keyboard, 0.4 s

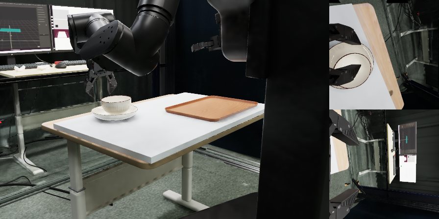R 167 82 1568, -57 27 78, 80 0 59, 108. L -239 215 1149, -14 75 65, 93 -13 35, 55. Camera 321, 0 24 97, 100 0 0

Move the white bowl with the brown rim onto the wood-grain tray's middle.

L> f22 w7 x15
